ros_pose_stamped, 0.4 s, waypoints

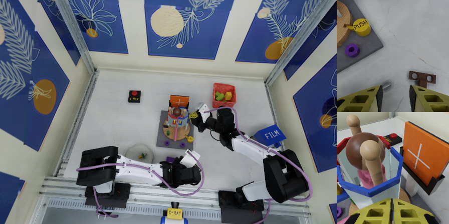R 346 -55 162, 51 78 -35, 84 -55 1, 0. L 141 -58 78, 61 -39 -69, -56 -83 -3, 28. Camera -119 40 946, 52 2 -85, 7 -100 2
right_pose: {position: {x: 0.3458, y: -0.0552, z: 0.1620}, orientation: {x: -0.723, y: -0.393, z: -0.501, w: 0.269}}
right_gripper: {position: 0.0000}
left_pose: {position: {x: 0.1405, y: -0.0582, z: 0.0784}, orientation: {x: 0.877, y: -0.276, z: 0.378, w: 0.103}}
left_gripper: {position: 0.0277}

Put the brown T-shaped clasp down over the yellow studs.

right_pose: {position: {x: 0.3466, y: -0.0552, z: 0.1626}, orientation: {x: -0.721, y: -0.392, z: -0.503, w: 0.271}}
left_pose: {position: {x: 0.1099, y: -0.0718, z: 0.0530}, orientation: {x: 0.864, y: -0.325, z: 0.358, w: 0.138}}
left_gripper: {position: 0.0290}
